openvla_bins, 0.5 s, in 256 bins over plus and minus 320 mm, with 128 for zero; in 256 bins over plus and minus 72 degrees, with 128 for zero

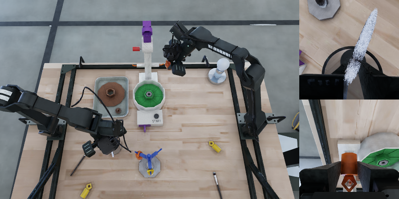R 96 -167 1047, -46 40 79, 5 90 -42, 28. L -167 203 937, 28 59 76, -83 54 -12, 11. Camera 1020, -1 -42 -91

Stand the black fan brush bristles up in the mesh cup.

128 128 128 128 128 128 0 128 129 129 128 128 127 78
